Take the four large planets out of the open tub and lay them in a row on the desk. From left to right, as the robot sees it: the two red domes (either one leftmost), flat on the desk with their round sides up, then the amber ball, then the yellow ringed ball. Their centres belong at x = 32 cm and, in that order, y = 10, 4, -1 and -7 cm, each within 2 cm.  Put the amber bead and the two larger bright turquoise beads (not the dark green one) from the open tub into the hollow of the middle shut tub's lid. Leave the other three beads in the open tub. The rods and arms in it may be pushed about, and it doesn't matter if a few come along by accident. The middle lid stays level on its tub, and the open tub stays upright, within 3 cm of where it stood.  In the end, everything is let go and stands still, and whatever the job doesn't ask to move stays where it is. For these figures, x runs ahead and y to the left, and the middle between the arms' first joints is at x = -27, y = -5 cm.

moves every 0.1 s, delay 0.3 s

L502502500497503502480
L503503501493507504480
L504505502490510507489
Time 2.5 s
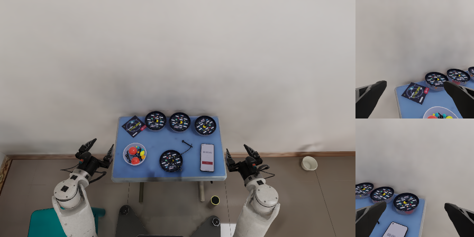C561 R565741349476527593597499525083e550768233 L419739354532525591594501467083e419767235

L505506503489512508500
L505506503488512508500
L504507502488512508500
L505507502488512508500
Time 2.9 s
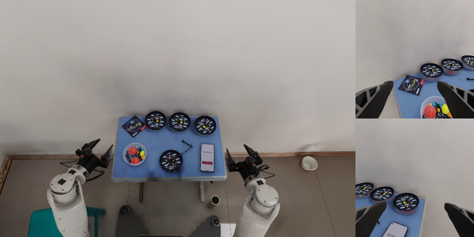C561 R565741349476527593597499525083e550768233 L421741354541540582589504454064e407762240

L504507503487512508500
L504507502486512508500e442434511
L501509502487510509500e457438517
L501509502487511510500
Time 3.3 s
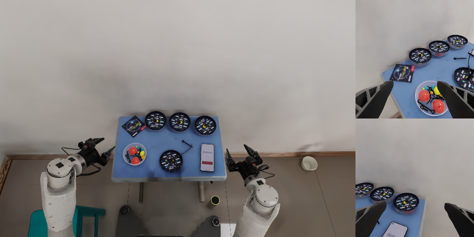C561 R565741349476527593597499525083e550768233 L424743355550558564577504436064e388747247

L503507502487512509500
L501506504488511509500
L502506504488511508500
L503506503488511508500
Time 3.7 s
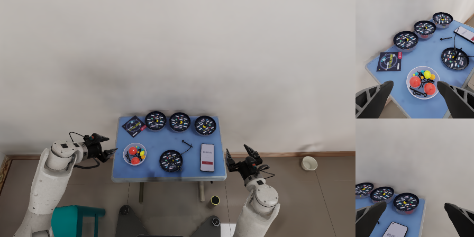C561 R565741349476527593597499525083e550768233 L426747355551575542564500424064e375726257

L504506504488511508500
L505507504487510509500e513473535
L505508503487509509500e512460533
L505509503487508510500
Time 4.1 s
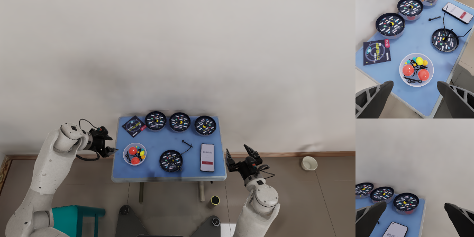C561 R565741349476527593597499525083e550768233 L428750355546587519551492414064e377714271

L503511504487507511500
L507516503487503512500
L507521503488497514500
L509524501494490511500
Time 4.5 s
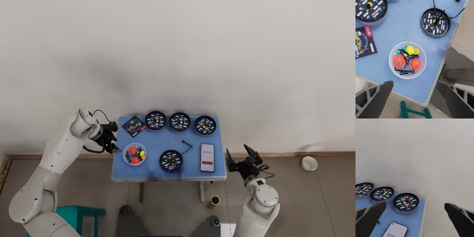C561 R565741349476527593597499525083e550768233 L432755356534594494540480411064e384702284

L509524500500484509500
L509524497501483507500
L506526497501480510500e525444506
L502530497502475512500e532448508
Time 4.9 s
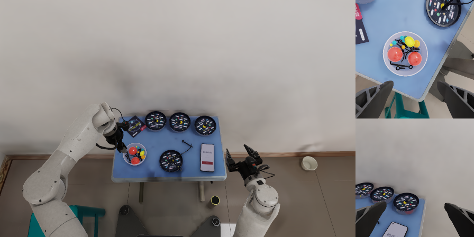C561 R565741349476527593597499525083e550768233 L437764356522597488553478418063e394692293

L500533496502472514500e532460509
L495525496501478512500e528470507
L494524495501479512500e524481507
L497521496501482510500e520489507
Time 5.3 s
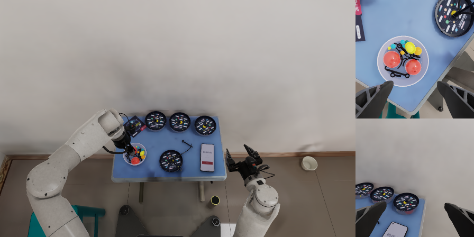C561 R565741349476527593597499525083e550768233 L443772356517598494567483428063e400680295

L502517496500487507500
L502508498500495503500
L502507499501496502500
L502508499501494502500e520489504
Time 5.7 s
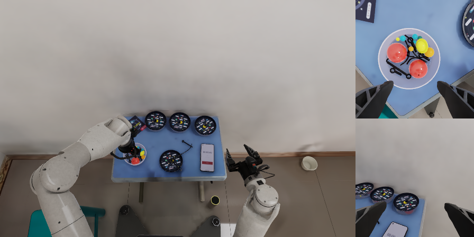C561 R565741349476527593597499525083e550768233 L442779355507600498584493446063e408674297

L503508498500495502500e524487505
L500504500501496503500
L500505500501496503500
L502505500500497502500
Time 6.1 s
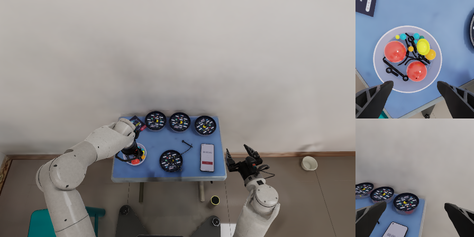C561 R565741349476527593597499525083e550768233 L444783354504600499589496454063e413672299

L502506499500497502500e515496503
L500505500501496502500e516494502
hold
hold
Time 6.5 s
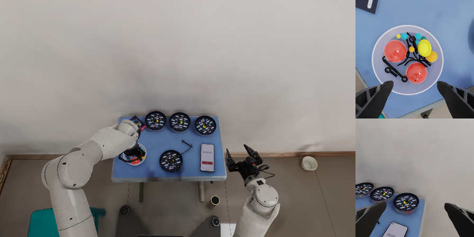C561 R565741349476527593597499525083e550768233 L444785354501600499591499459063e418671300

hold
hold
L500510499500500500483
L500520498500500500483
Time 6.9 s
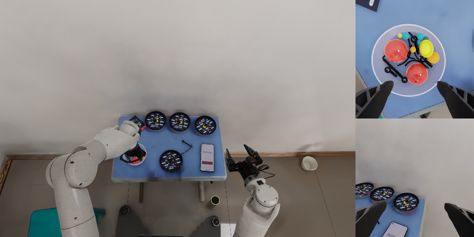C561 R565741349476527593597499525083e550768233 L444786354500600500592500460063e421671300

L499525497499500500490
L499523499
L500520500
L500517500
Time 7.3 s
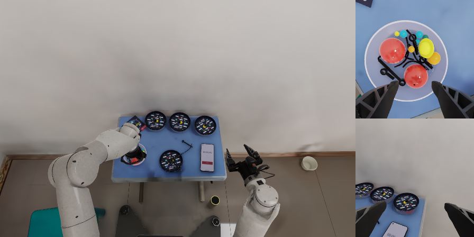C561 R565741349476527593597499525083e550768233 L444792354500600500592500460047e422674302

L500514500
L499512500
L499506501500500500487e506502502
L500502501500500500487e506498501
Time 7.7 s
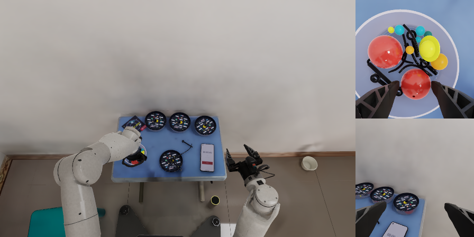C561 R565741349476527593597499525083e550768233 L445799353500600500592500461046e423678304

L500500501501500500491
L500500501501500500491
L500500500500500500491
L500488500
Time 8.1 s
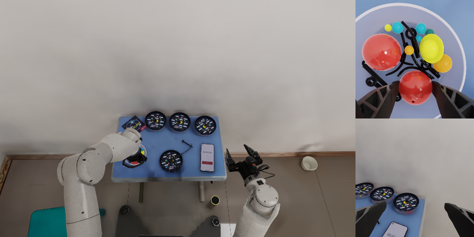C561 R565741349476527593597499525083e550768233 L444801354500600500592500460043e424679304

L500477500
L500469501
L500467499
L500480500
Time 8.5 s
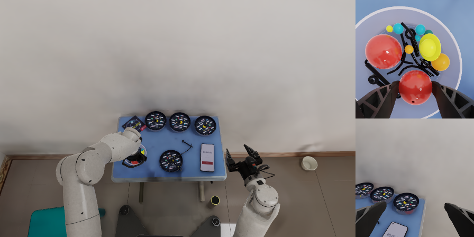C561 R565741349476527593597499525083e550768233 L444796354500600500592500460043e424676303

L501495500
hold
hold
hold
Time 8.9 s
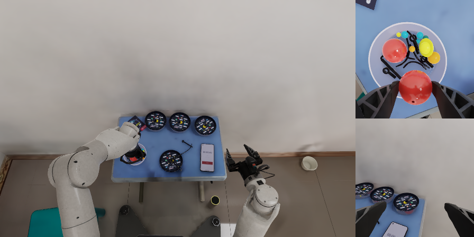C561 R565741349476527593597499525083e550768233 L444788354500600500592500460043e423671301

L504498514501506501490
L507496528503512501490
L507495524503507500490
L505496523503507501490
L507495531504512502490e519509506
L509494533504512501490e522510506
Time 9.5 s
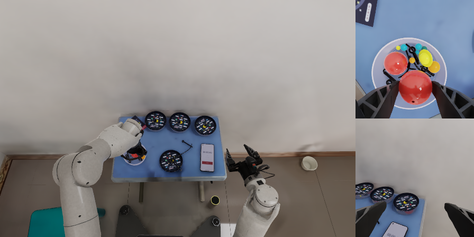C561 R565741349476527593597499525083e550768233 L446787361499600503587502451043e426674303

L507494535505512502490
L506496537505512502490
L508496533505511501490
L504510523504509501490
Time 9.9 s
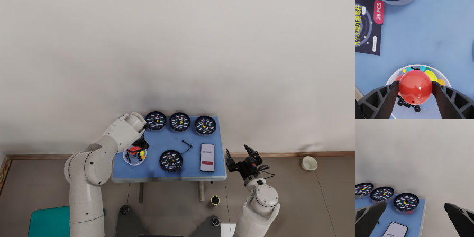C561 R565741349476527593597499525083e550768233 L449785373498600508577507436043e432678305

L502521514503508501490
L501524507502506501490
L501517507502505501490
L501510505501503501490
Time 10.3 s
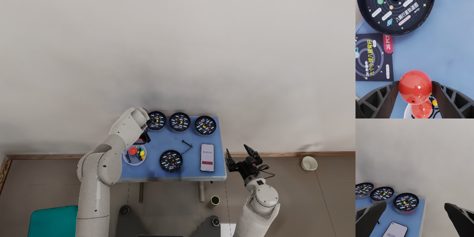C561 R565741349476527593597499525083e550768233 L452789382498599513567511426043e437686307

L500509502
L500509502
L500509501501501500490
L500507501
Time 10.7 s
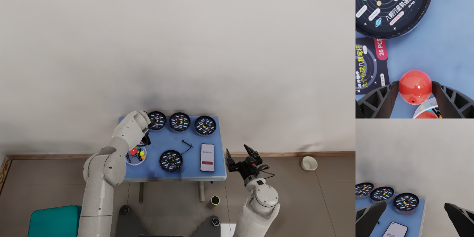C561 R565741349476527593597499525083e550768233 L452795384498599514564513424043e439692308

L500506500
L500506500
L501505501
L501505501500501500490
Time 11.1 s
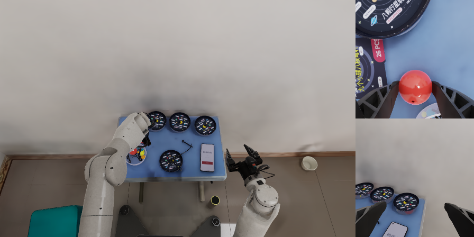C561 R565741349476527593597499525083e550768233 L452798384498599515563513423043e439695308

L501504501
L500501502501501500514
L500500501501501500508
hold
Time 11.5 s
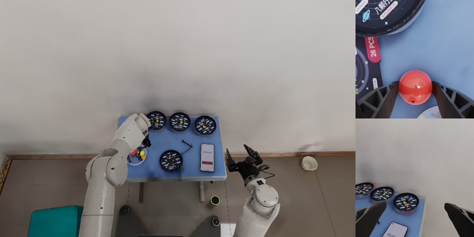C561 R565741349476527593597499525083e550768233 L452800384498599515563513423043e439696308

hold
hold
hold
hold
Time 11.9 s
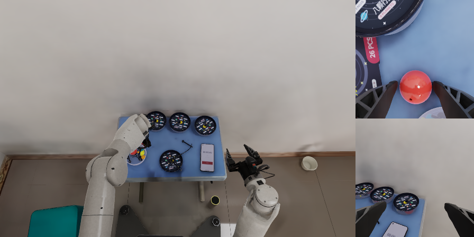C561 R565741349476527593597499525083e550768233 L452801384498599515562513423051e439695308

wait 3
L500486500499503500500
L500473500499506501500
L498472501500512501511
L497481496498518501511
L494490493497518502507
L493495492498518502500
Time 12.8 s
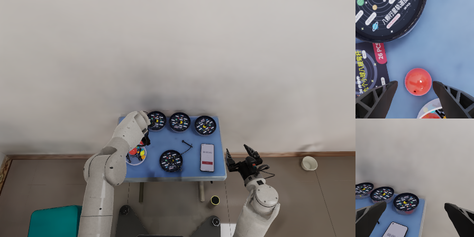C561 R565741349476527593597499525083e550768233 L452793384499599515556513418053e439691307

L493499490498519502500
L492500489497518502500e489493499
L492501489497518501500e488495499
L494500490497518500500
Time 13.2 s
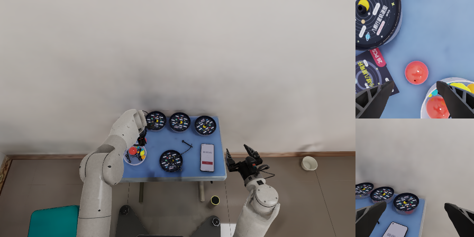C561 R565741349476527593597499525083e550768233 L450789382501599512527512404061e437685307

L493500489497519502500
L491500489498518502500
L491501489498518501500
L491500490498519501500
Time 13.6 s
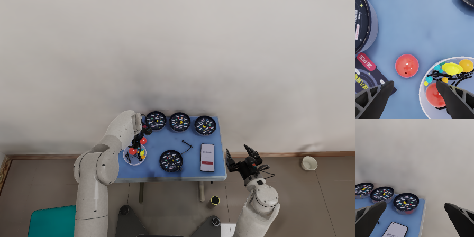C561 R565741349476527593597499525083e550768233 L447789377502600508499508400061e434682306

L492500490498518502500
L492500490498518502500
L493501490497517501500e490498499
L493500492498514501500e490499499
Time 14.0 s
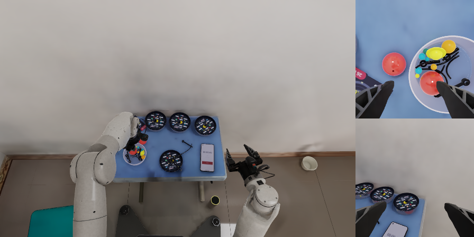C561 R565741349476527593597499525083e550768233 L444789373502600505471505404061e433679305

L496501494499511500500
L499500496499506500500
L496500497499505501500
L496500496499508501500
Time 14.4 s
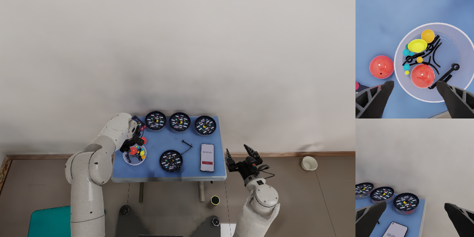C561 R565741349476527593597499525083e550768233 L442789370501600502452503412061e431678305

L495500495499509501500
L495500495499509501500
L496500497499505501500
L498501499
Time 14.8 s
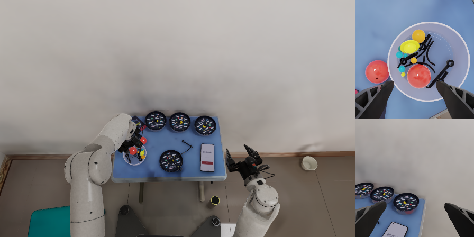C561 R565741349476527593597499525083e550768233 L441789368501600500441501419061e430677304

hold
hold
hold
hold
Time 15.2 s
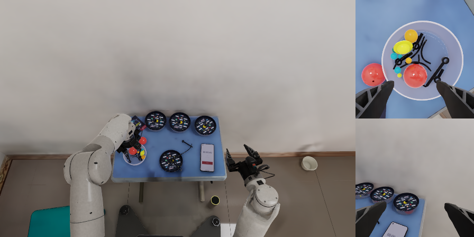C561 R565741349476527593597499525083e550768233 L440789368500600500438500422061e430677304

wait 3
L500510500500496500484
L499520500500492500484
L500523499500495500491
L501520500
L501516501
L499513501
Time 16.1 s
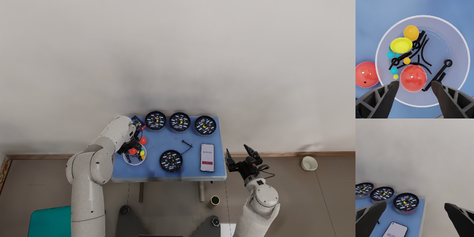C561 R565741349476527593597499525083e550768233 L439795367500600499443500418047e431681305

L499506501501500500487
L500502501501500500487
L500500500500500500491
L500500500500500500491
